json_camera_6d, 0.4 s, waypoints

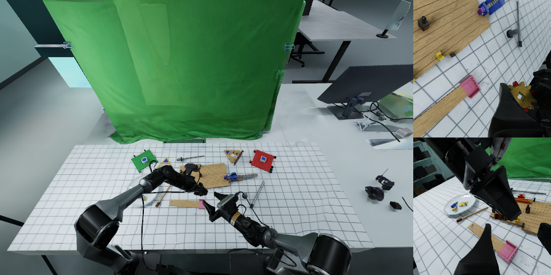R 19 273 745, -69 -33 64, 72 -35 60, 63. L -21 246 778, 66 49 57, 65 0 -76, 38. Camera 899, -1 -65 -76
{"right": {"position": [0.019, 0.273, 0.745], "rotation": [-0.026, -0.879, -0.476, 0.721, -0.346, 0.600], "gripper": 0.063}, "left": {"position": [-0.021, 0.246, 0.778], "rotation": [0.375, -0.872, 0.317, 0.648, 0.002, -0.762], "gripper": 0.038}}

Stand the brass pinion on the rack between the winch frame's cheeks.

{"right": {"position": [-0.014, 0.258, 0.771], "rotation": [-0.022, -0.875, -0.483, 0.720, -0.349, 0.599], "gripper": 0.051}, "left": {"position": [-0.021, 0.245, 0.777], "rotation": [0.373, -0.873, 0.315, 0.647, 0.002, -0.762], "gripper": 0.000}}
